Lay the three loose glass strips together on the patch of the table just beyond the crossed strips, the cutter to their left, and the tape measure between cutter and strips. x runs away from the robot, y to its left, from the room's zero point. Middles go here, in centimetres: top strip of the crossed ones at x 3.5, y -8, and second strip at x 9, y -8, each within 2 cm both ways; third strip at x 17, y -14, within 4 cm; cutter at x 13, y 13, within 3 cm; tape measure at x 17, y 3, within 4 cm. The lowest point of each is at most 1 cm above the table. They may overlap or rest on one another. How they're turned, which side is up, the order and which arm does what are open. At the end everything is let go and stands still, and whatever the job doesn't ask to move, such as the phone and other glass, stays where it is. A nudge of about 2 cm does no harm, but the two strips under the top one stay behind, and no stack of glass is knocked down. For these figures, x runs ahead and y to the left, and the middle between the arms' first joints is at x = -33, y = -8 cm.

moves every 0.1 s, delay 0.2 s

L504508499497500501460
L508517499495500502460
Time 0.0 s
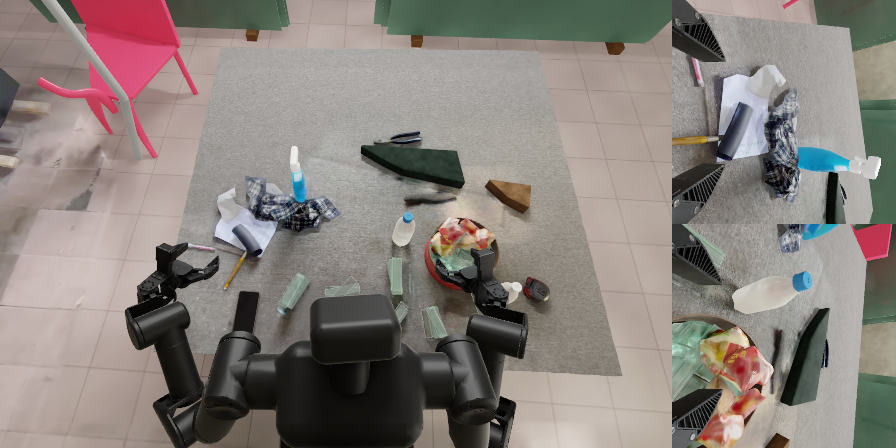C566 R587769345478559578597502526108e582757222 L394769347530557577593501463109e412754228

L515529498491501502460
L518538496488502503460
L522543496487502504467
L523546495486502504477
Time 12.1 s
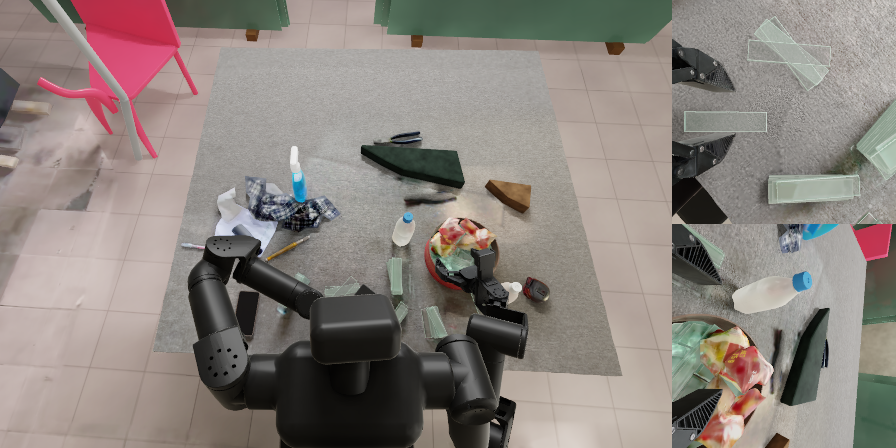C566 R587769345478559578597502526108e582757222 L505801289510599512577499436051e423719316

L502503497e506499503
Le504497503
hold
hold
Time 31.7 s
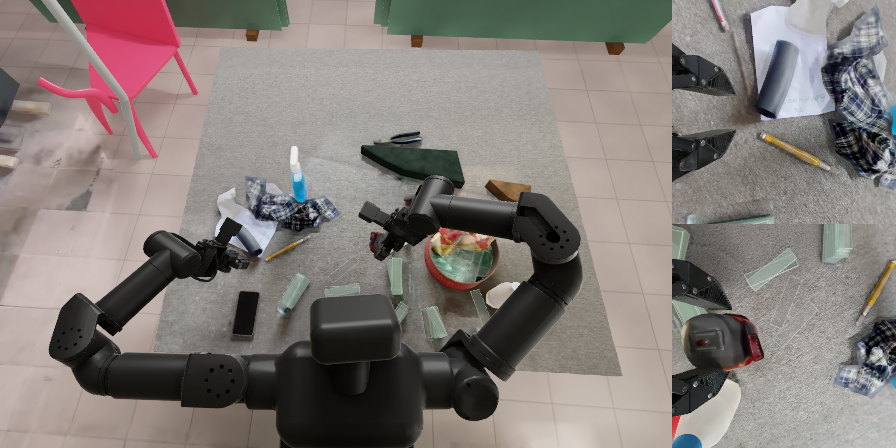C566 R527773352481598510546500589063e595664311 L416789344518594530586500449042e373693263

R438524520500496502490
R439523520501496502490
R442523518501496502490
R446523516500497502490
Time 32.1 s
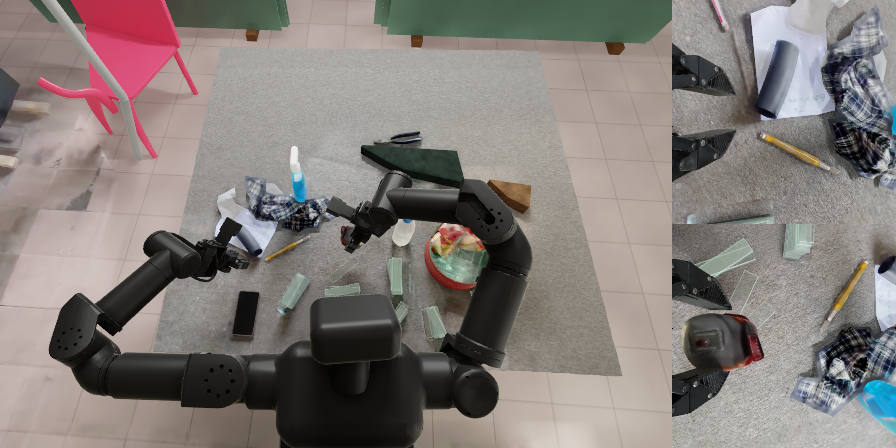C566 R504783362479597510542500591063e574672321 L416789344518594530586500449042e373693263

R455525514500497502490e462535506
R461527512501497502490e470538503
R473529504
R479529500499499502490
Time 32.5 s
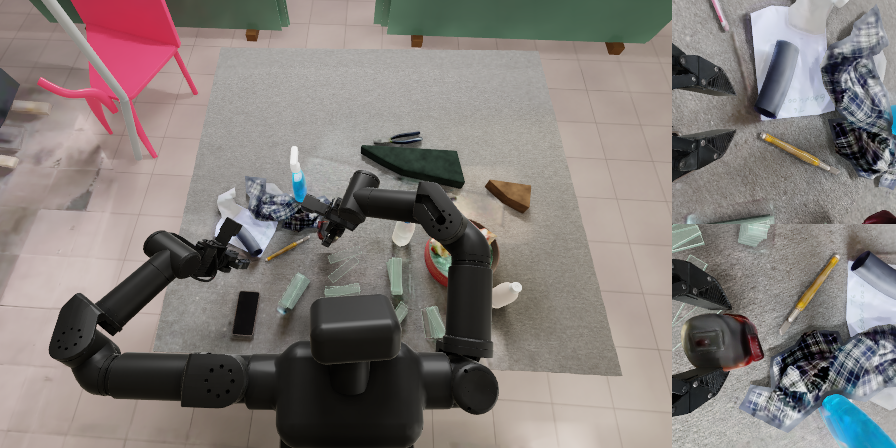C566 R487793370476597511538499593063e557683325 L416789344518594530586500449042e373693263

R487525501
R493522500
R495515499e500521499
R495510498e502519499
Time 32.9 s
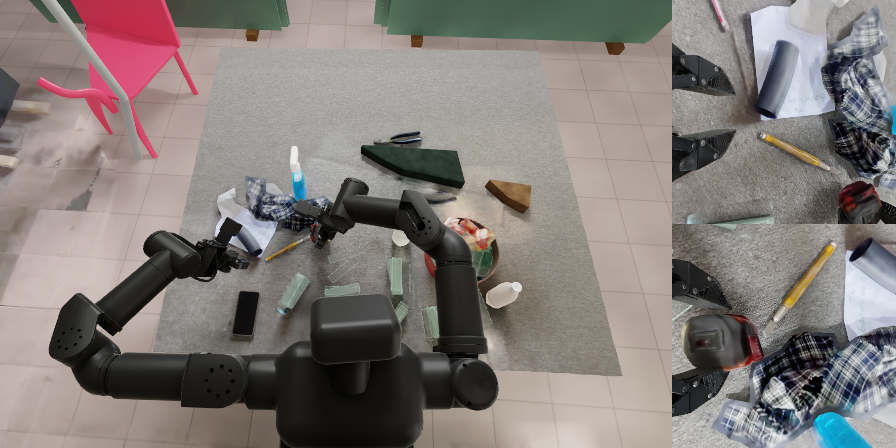C566 R483804371476596510537499593063e552693325 L416789344518594530586500449042e373693263

R495505497499500501519
R497502498499499501519
R497499499499499501516
R498499499500500500506
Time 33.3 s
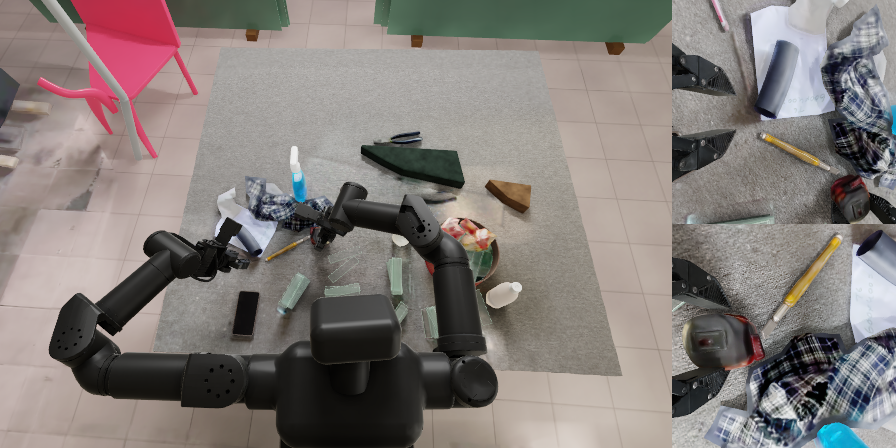C566 R482807371475596510536500593075e552698324 L416789344518594530586500449042e373693263

R498499500
R497499499
R498500499
Re502504500
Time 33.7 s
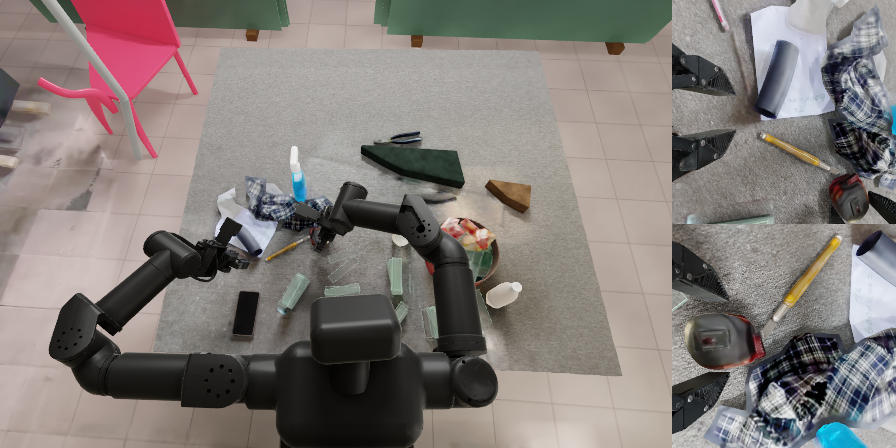C566 R482807371475596510536500593081e552698324 L416789344518594530586500449042e373693263

hold
hold
hold
hold
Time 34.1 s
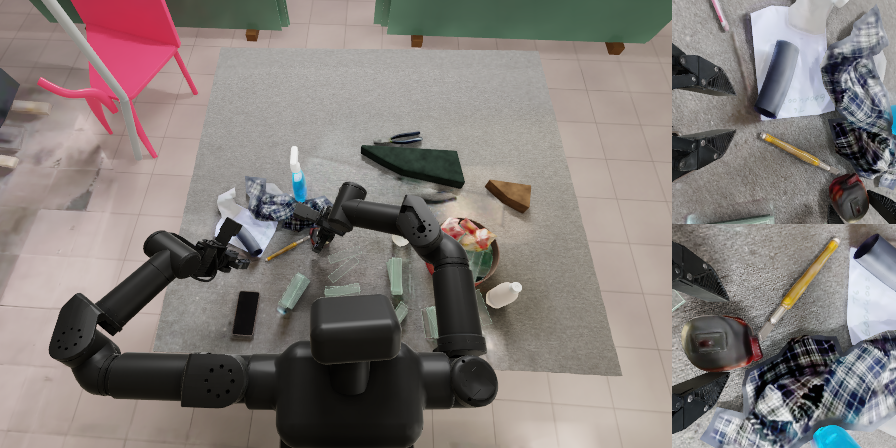C566 R481807370474596510536500593081e552699324 L416789344518594530586500449042e373693263

hold
hold
hold
hold
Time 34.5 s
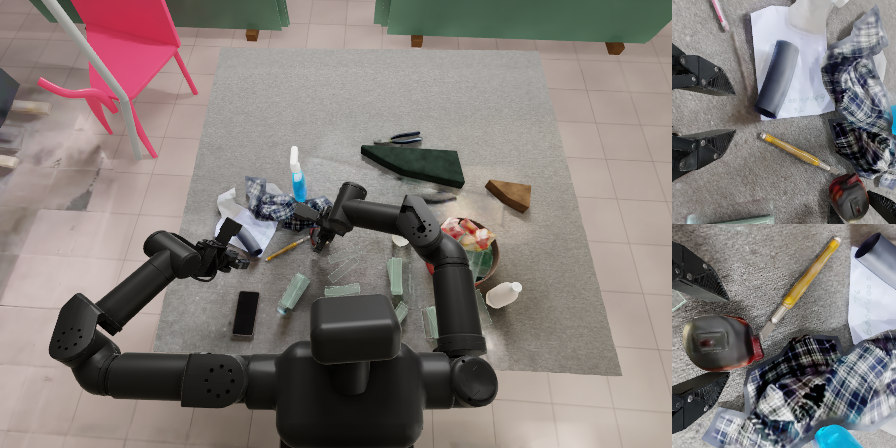C566 R481807370475596510536500593081e552699324 L416789344518594530586500449042e373693263

R500489499
R501478499
R511469494500501501473
R521466488501501501473
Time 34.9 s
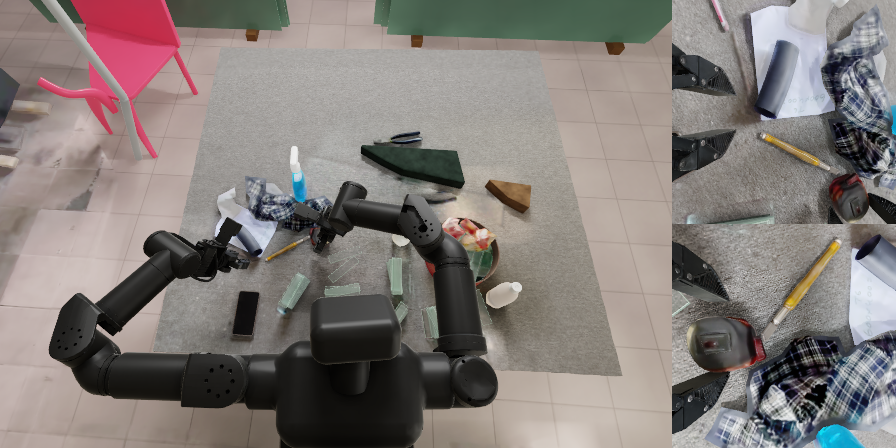C566 R482804370475596509536500593081e556697325 L416789344518594530586500449042e373693263

R538473479501505500479e555493500
R546479471500509501492e564500495
R551488464498510502500
R554491464499510501500
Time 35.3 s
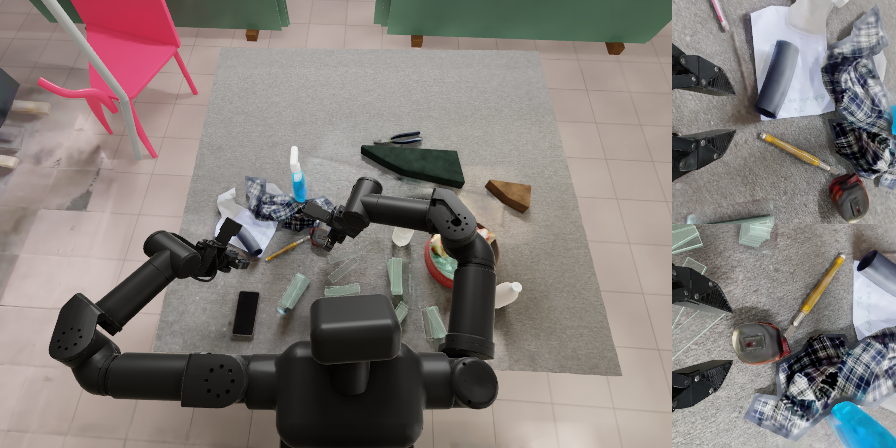C566 R496793361476596513544499590054e573692323 L416789344518594530586500449042e373693263

R554492465500511501500
R552492465500511501500
R553492464500511501500
R554493464500511501500
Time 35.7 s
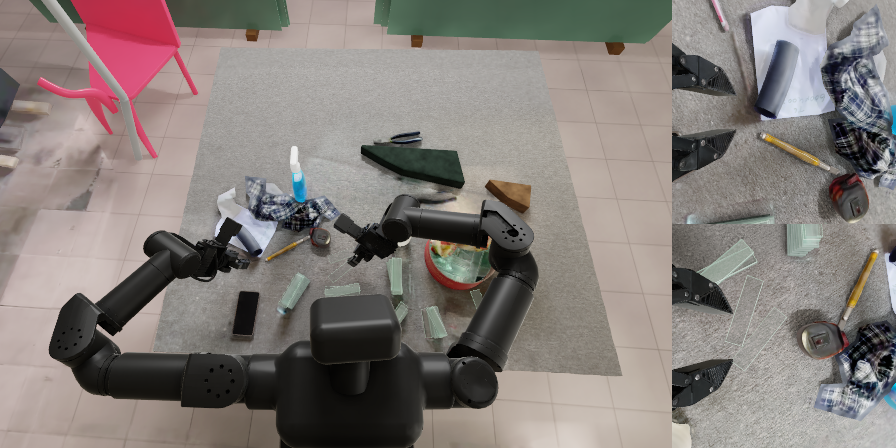C566 R518789346478596516558499582054e599692313 L416789344518594530586500449042e373693263

R554493464499511501500
R553493464499511501500
R554492465500512501500
R554492466500512501500
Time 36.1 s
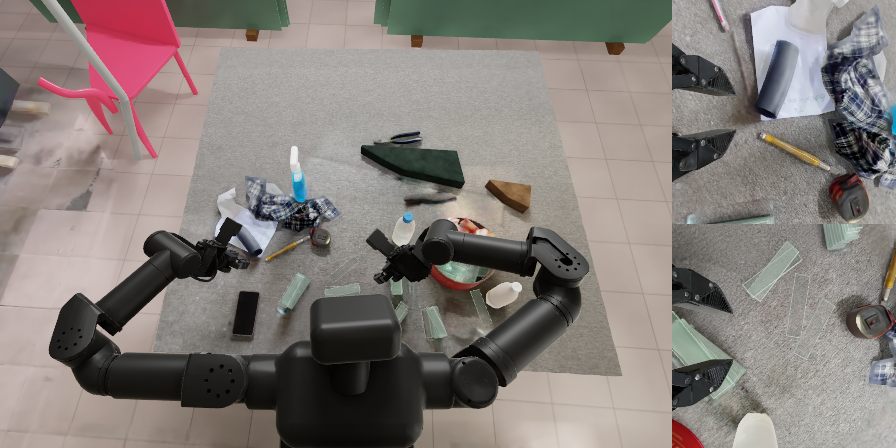C566 R540787331480596519569500572054e620692293 L416789344518594530586500449042e373693263

R555492466500512500500
R554492465500511500500
R554493465501511501500
R555494467501512501500
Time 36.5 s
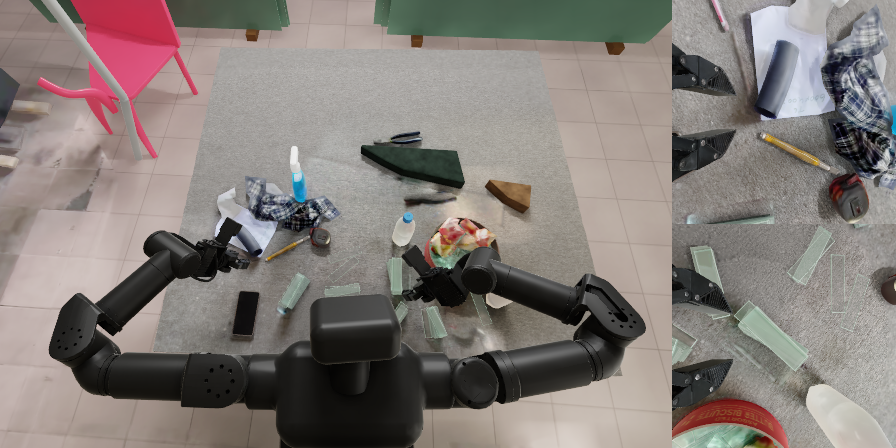C566 R563784316483596522580500560054e632692262 L416789344518594530586500449042e373693263

R557500472500513500500
R559506477501513500500
R558515482501512500500e479515429
R557523485500512500500e479514447
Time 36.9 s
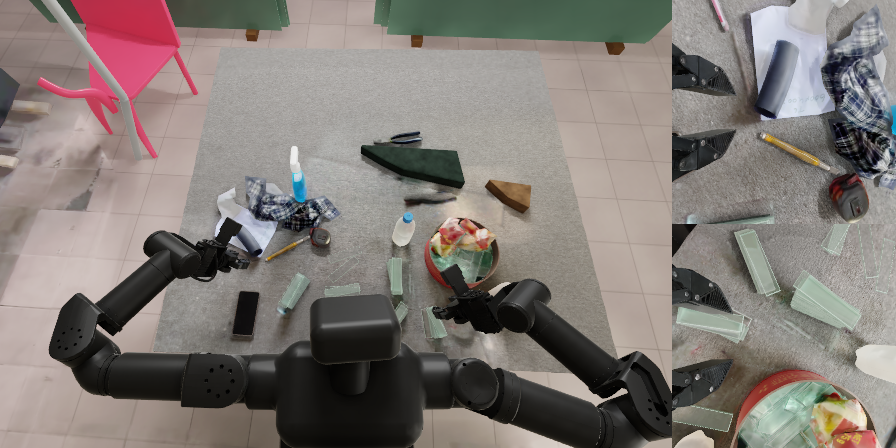C566 R586784303487596526589500546054e631693229 L416789344518594530586500449042e373693263

R551529492500512502500
R549532495500512502500
R541530494499510501500
R535525496499508500500
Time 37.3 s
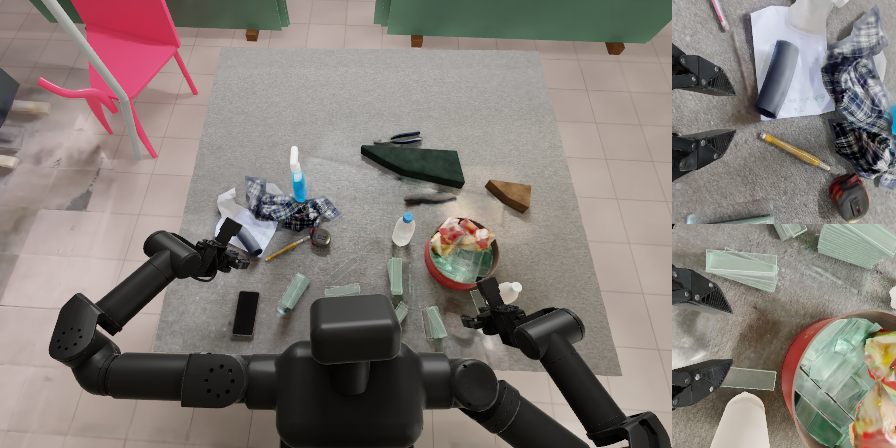C566 R609795299491596528595500531054e625696212 L416789344518594530586500449042e373693263

R523518498500505501500
R516513500500504501500
R506506500
R500501502e499505498
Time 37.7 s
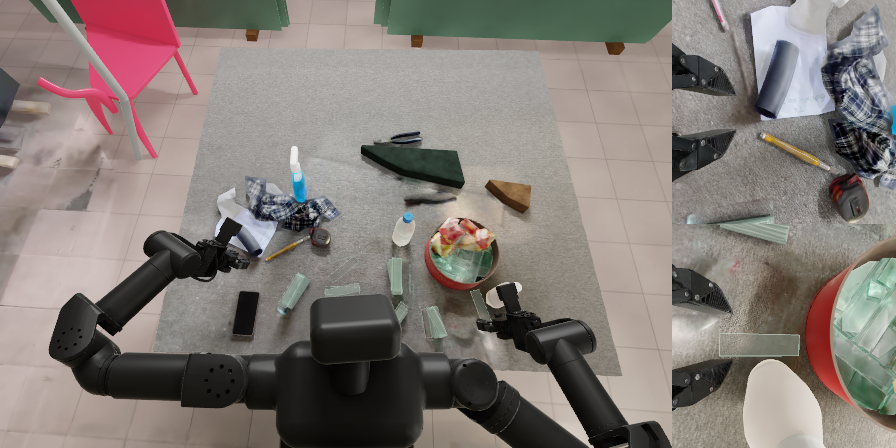C566 R621803296494596527598500522054e624696211 L416789344518594530586500449042e373693263

R498499503
R498500502
R498500501
R498500501
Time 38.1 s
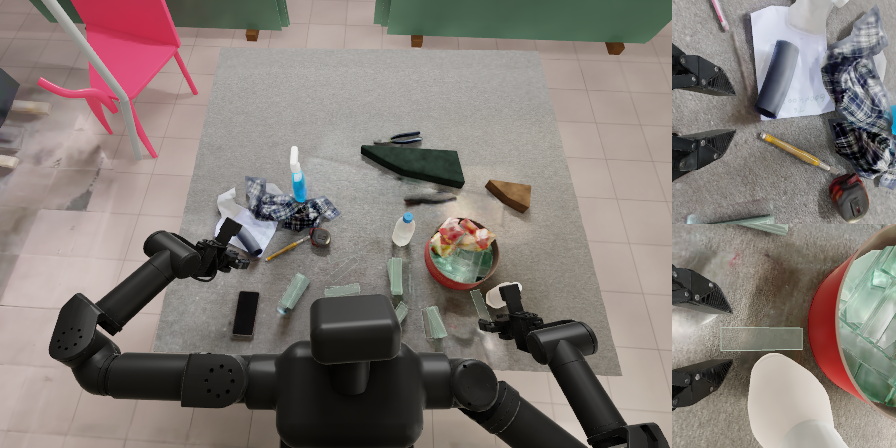C566 R621803297494596528598500521054e624697211 L416789344518594530586500449042e373693263

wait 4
R500502502
R500504503
R501504504
R502503504
R502503504
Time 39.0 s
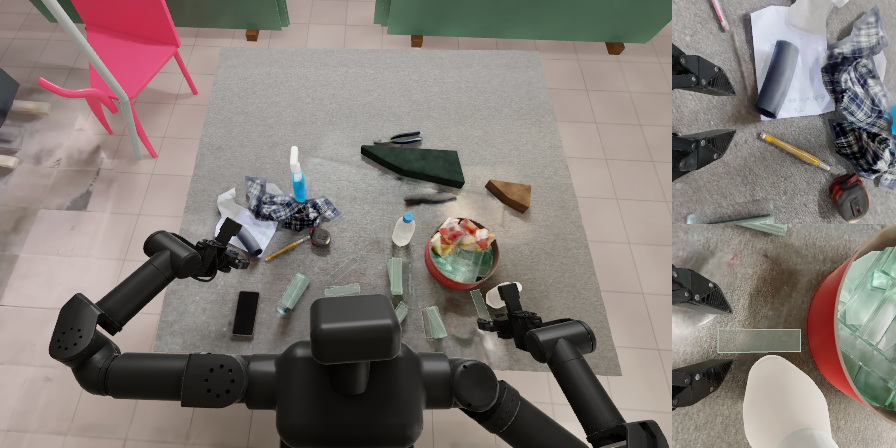C566 R621804298493596527598501522054e624698212 L416789344518594530586500449042e373693263

R501504505
R501505505
R501504504
R501504503
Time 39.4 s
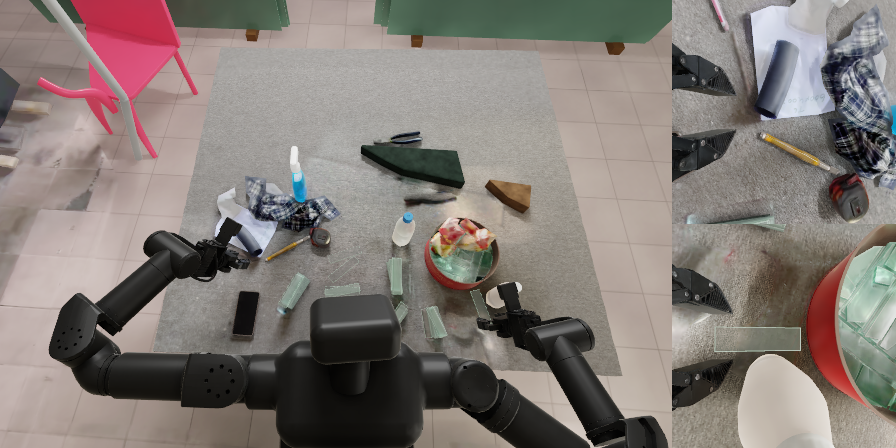C566 R621806298493596527598501522054e625699213 L416789344518594530586500449042e373693263

R502505503
R502505503
R502504502
R501503502
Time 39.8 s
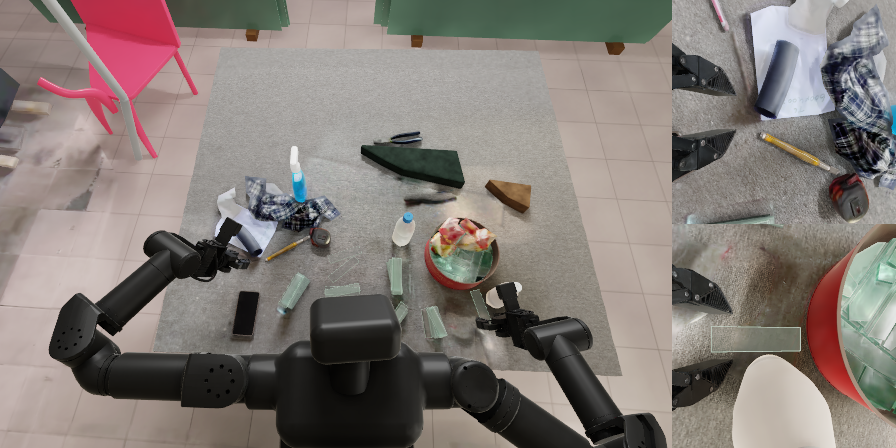C566 R621808299493596527598501522054e626699214 L416789344518594530586500449042e373693263

R501503502
R501503503
R502503503
R502503503
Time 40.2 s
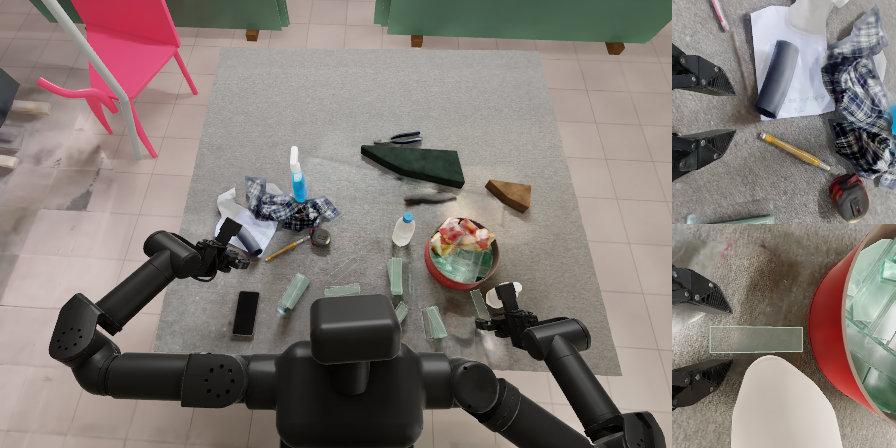C566 R621810299493596527598501522054e626700215 L416789344518594530586500449042e373693263

R501503502
R501502502
R501502502
R502503503
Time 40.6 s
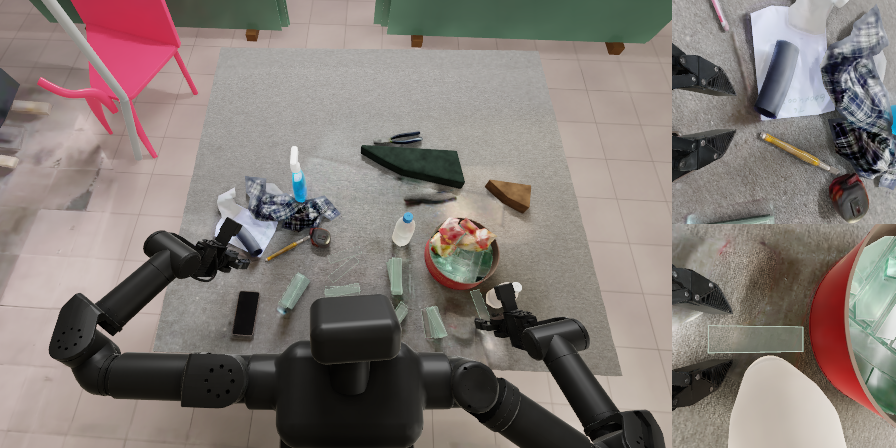C566 R621811299493596527598501522054e626700215 L416789344518594530586500449042e373693263

R502503503
R500500500500500500500
R500500500
R502503501
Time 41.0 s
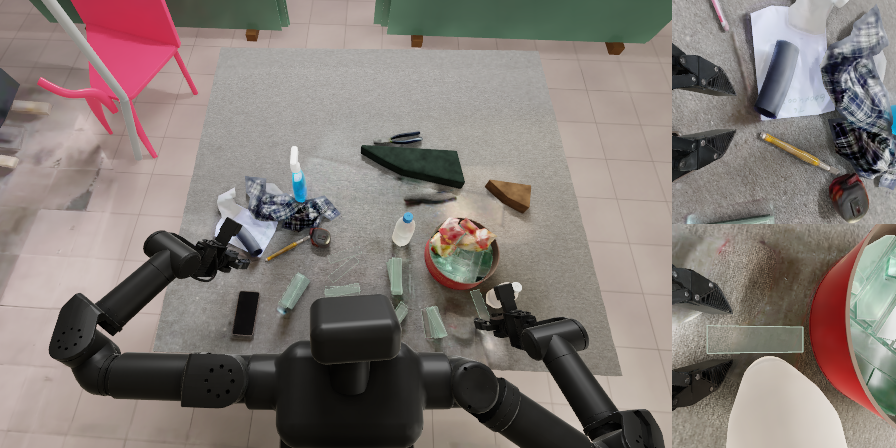C566 R621811299493596527598501522054e626700216 L416789344518594530586500449042e373693263

R501502501
hold
R501498500
R501495500
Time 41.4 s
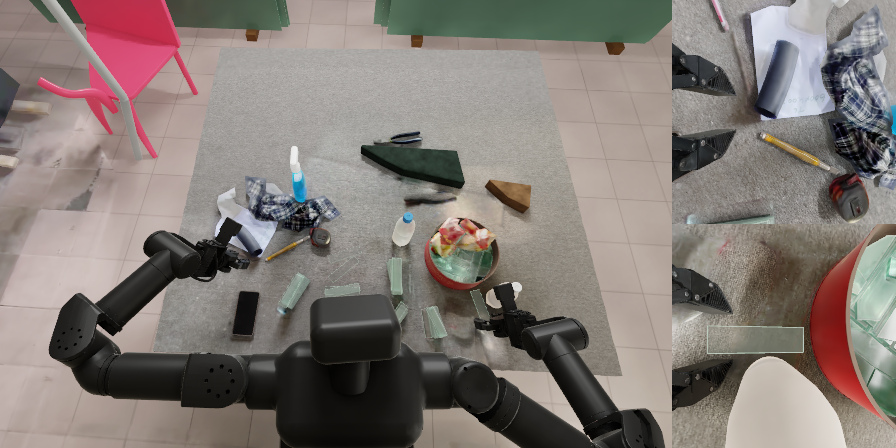C566 R621811299493596527598501522054e626700216 L416789344518594530586500449042e373693263

R501496501501500500466
R501499500500500500466
R501501499500501500475
R501500500500501500489
R501500500500500500489
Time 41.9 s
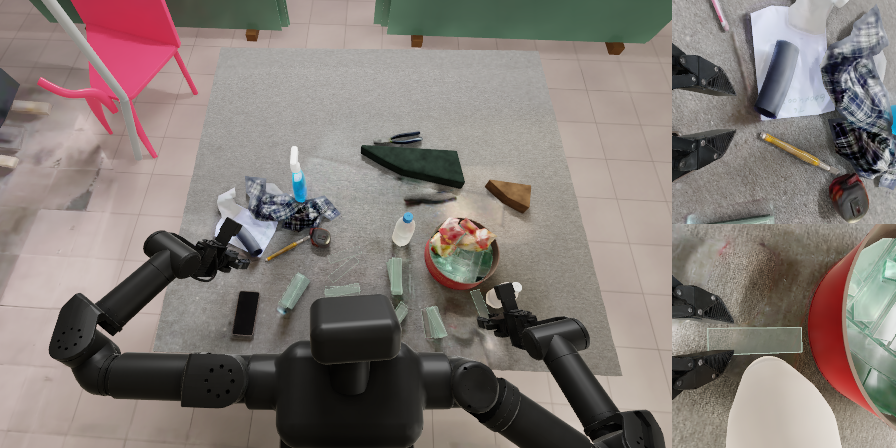C566 R621810299493596527598501522032e626700215 L416789344518594530586500449042e373693263

R501500500500500500489
hold
R501494497501501499490
R500488494
R498481490
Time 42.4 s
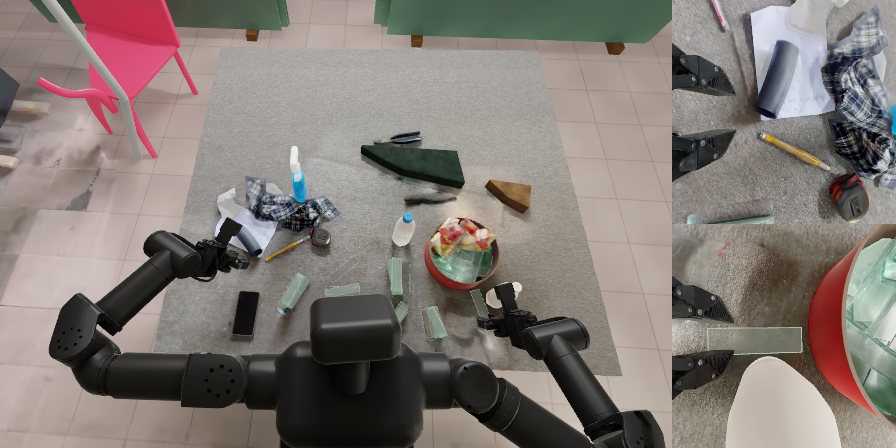C566 R621809299493596528598501521032e625699214 L416789344518594530586500449042e373693263

R497476488
R498478490
R499483492
R500491496
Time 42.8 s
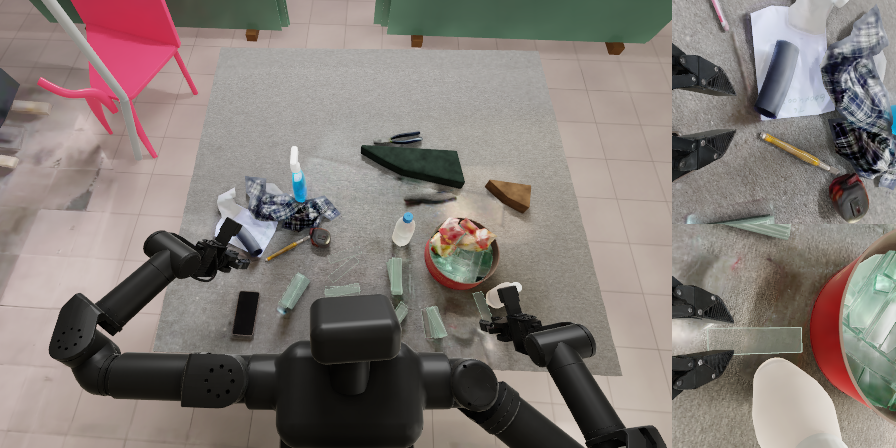C566 R620801295494596528598500521032e623697209 L416789344518594530586500449042e373693263

R500497498
hold
hold
R498490499
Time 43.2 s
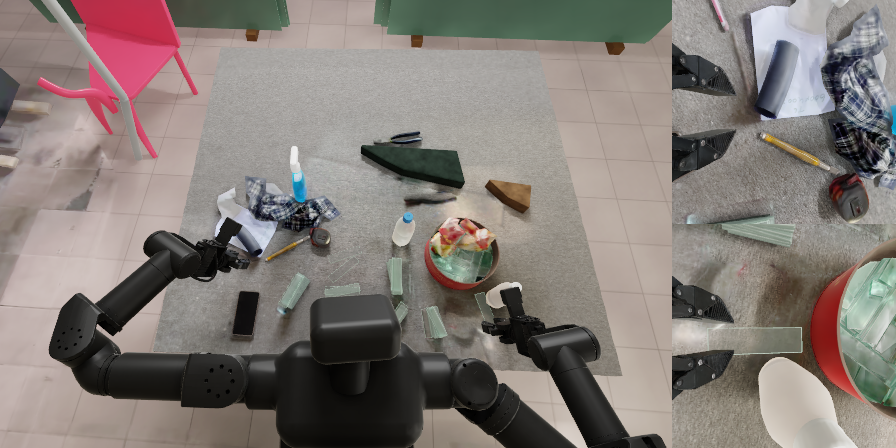C566 R620799294494596528598500521032e621695206 L416789344518594530586500449042e373693263

R497480498
R492468501
R486460502
R475462510
R467468516503499499490
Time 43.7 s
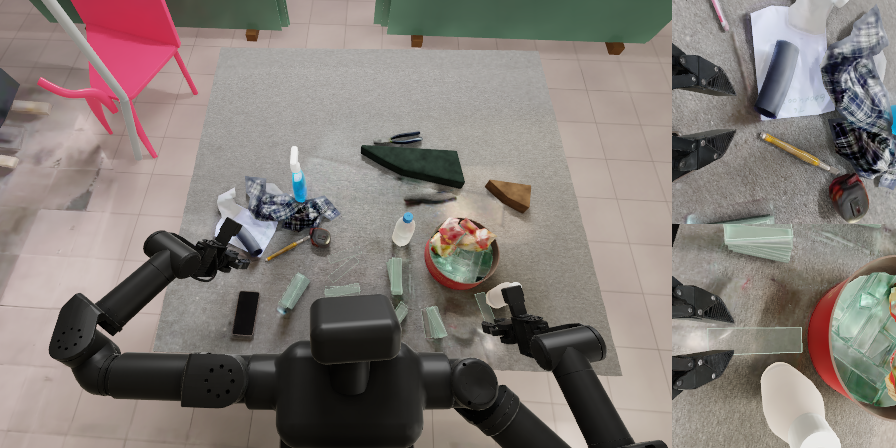C566 R615788292493596526598502521032e621695206 L416789344518594530586500449042e373693263

R453478525503498499490
R446487530
R439494533
R440498532
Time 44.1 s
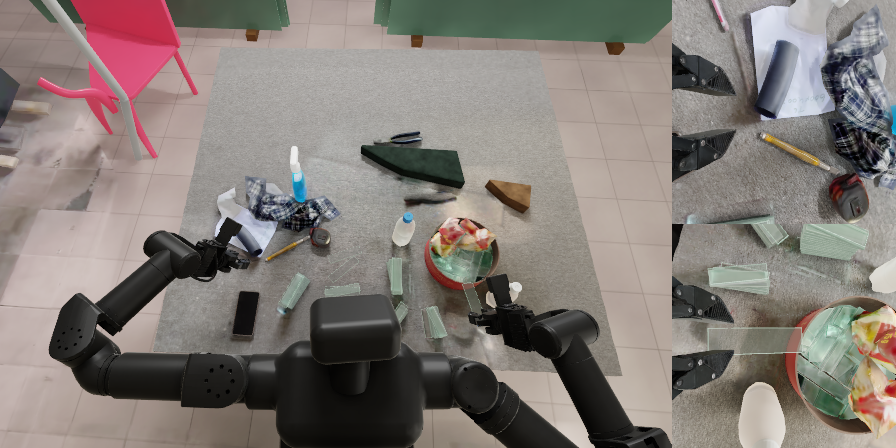C566 R598779301495596529598499520032e626696216 L416789344518594530586500449042e373693263

R441502530
R440503531
R440503531499497500490
R440503531
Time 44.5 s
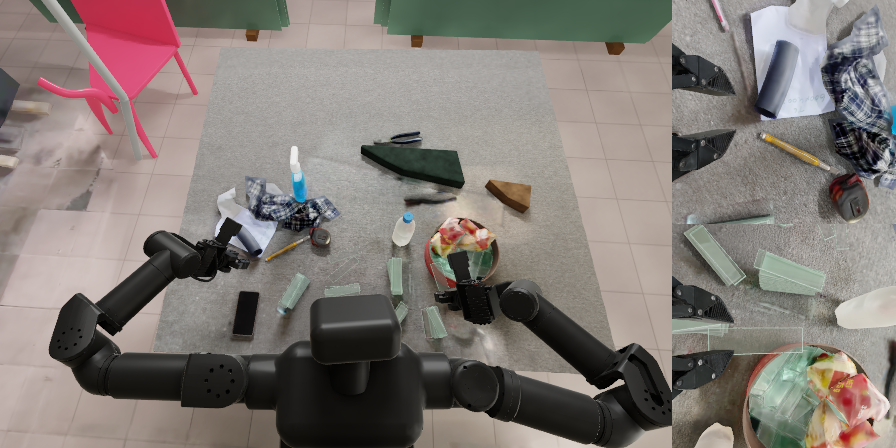C566 R574778316494595529598500520032e633693248 L416789344518594530586500449042e373693263

R441502532
R441502532
R441503534
R441504536
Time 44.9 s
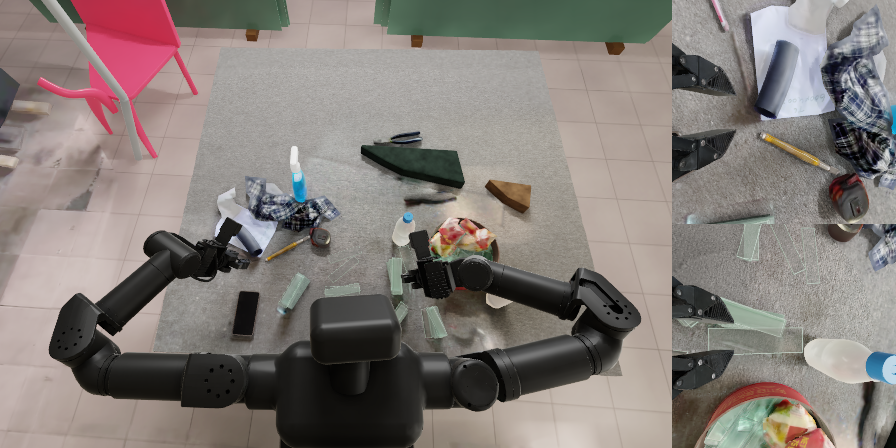C566 R551779330494596528598500522032e626691282 L416789344518594530586500449042e373693263

R448511541
R454518545e450500546
R467525545e456502534
R478530544
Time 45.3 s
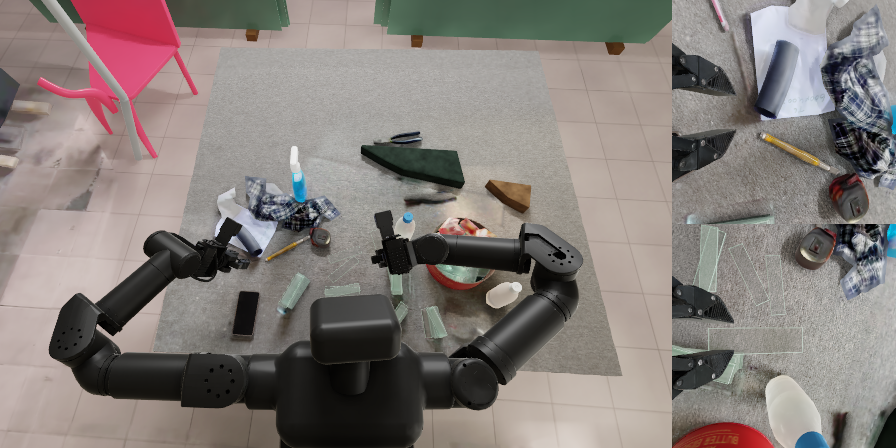C566 R530783348493596528597500523032e610691306 L416789344518594530586500449042e373693263

R488533538500499500490
R492534531
R496532524
R496530518
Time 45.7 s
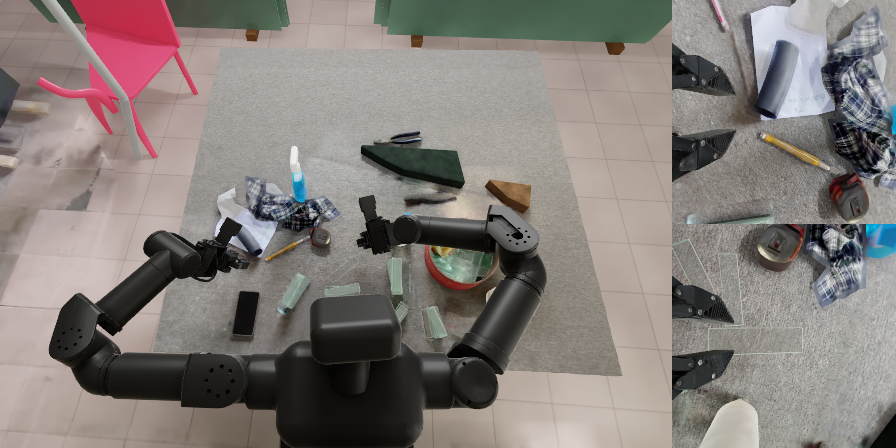C566 R524795364492596528597501524032e596694316 L416789344518594530586500449042e373693263

R498527509
R500524505
R500518501
R500512500
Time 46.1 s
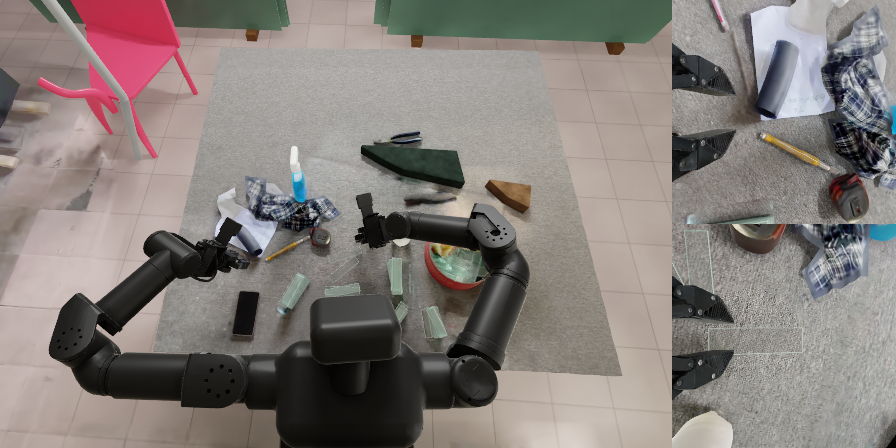C566 R523806369492596528597501524032e590699318 L416789344518594530586500449042e373693263

R499507501501500500514
R499504501501501500513
R499502501500501500511
hold
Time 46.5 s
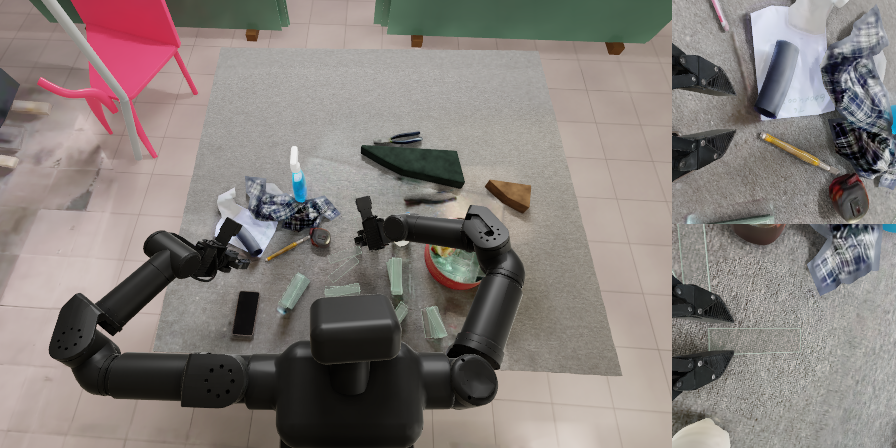C566 R523809370493596529597500524040e588701319 L416789344518594530586500449042e373693263

hold
hold
hold
R501488498
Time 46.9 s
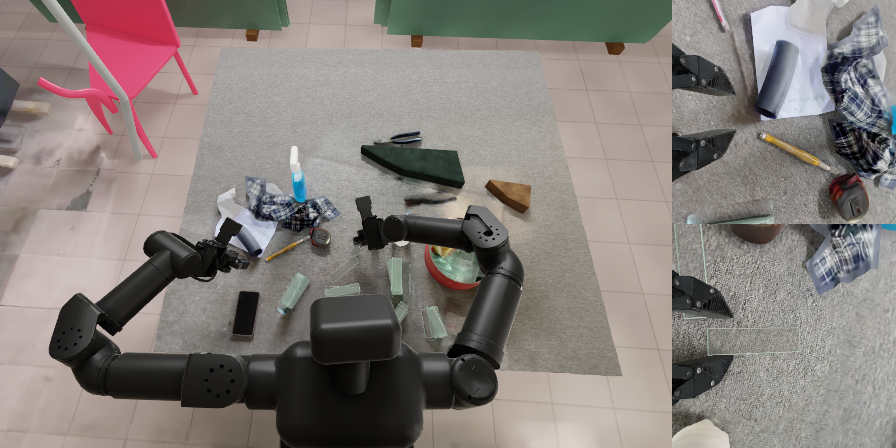C566 R523809370493596528597500524044e589700318 L416789344518594530586500449042e373693263

R501476497
R503464492
R504459486
R504467485
R502476489
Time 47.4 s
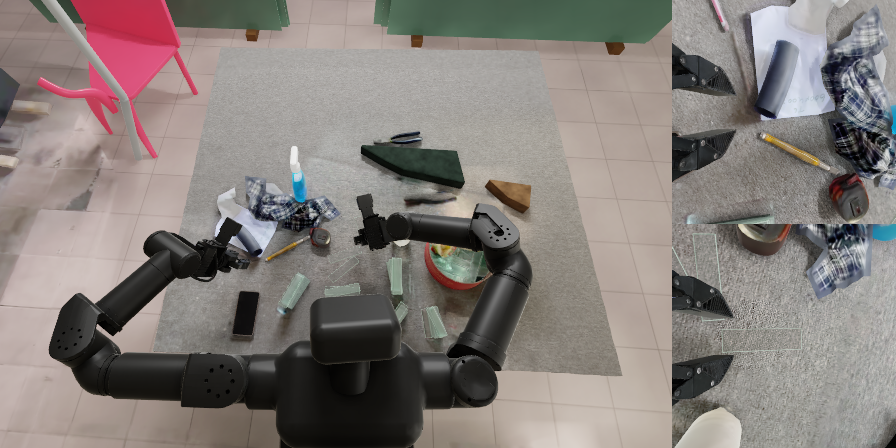C566 R524798365494596528597500523044e593696317 L416789344518594530586500449042e373693263

R501488495
R500495501
R500498502
R500498502
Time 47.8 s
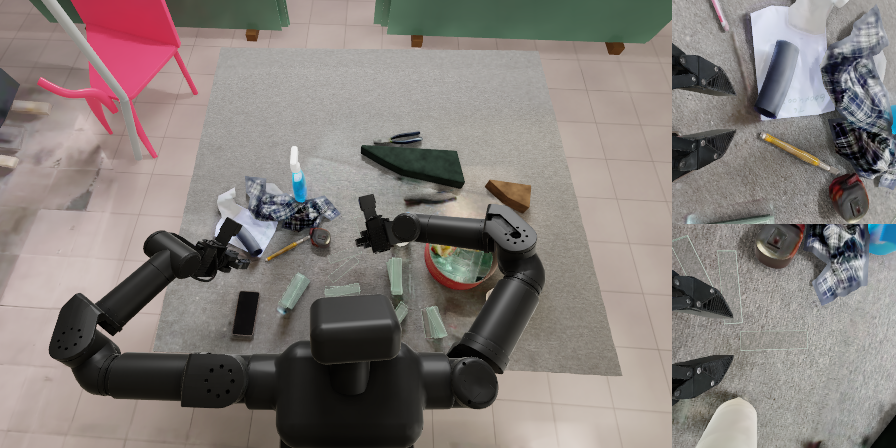C566 R524792362493596528597500524045e597693315 L416789344518594530586500449042e373693263

R500498502
R500498502
hold
hold
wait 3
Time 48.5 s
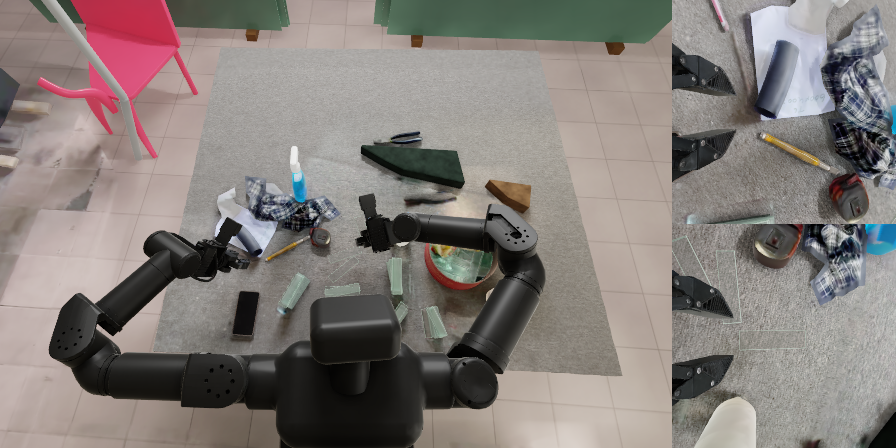C566 R525792362493596528597500524045e597693315 L416789344518594530586500449042e373693263

hold
hold
hold
hold
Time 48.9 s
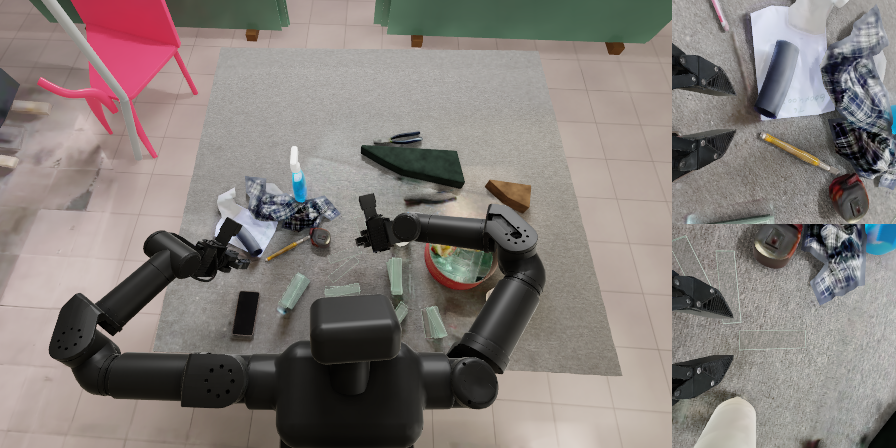C566 R525792362493596528597500524045e597693315 L416789344518594530586500449042e373693263

hold
hold
hold
hold
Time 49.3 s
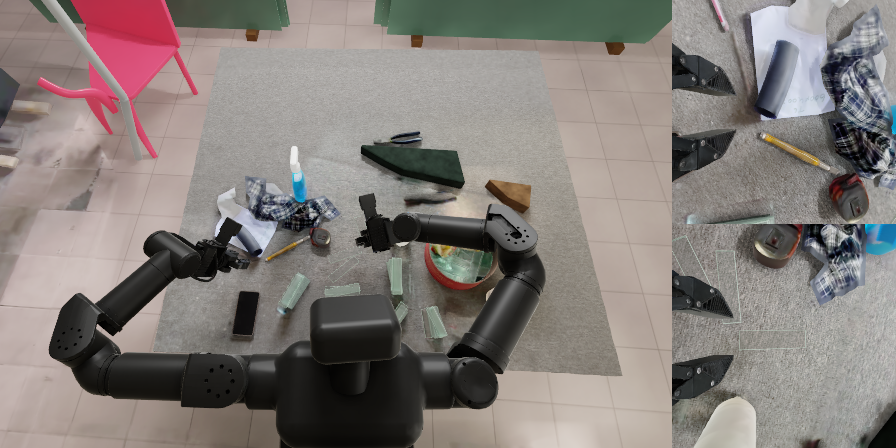C566 R525792362493596528597500524045e597693315 L416789344518594530586500449042e373693263

hold
hold
hold
hold
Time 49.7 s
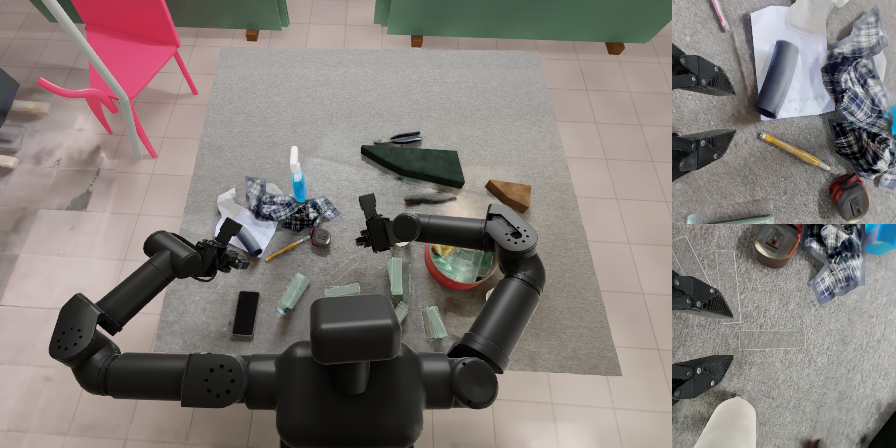C566 R525792362493596528597500524045e597693315 L416789344518594530586500449042e373693263

done
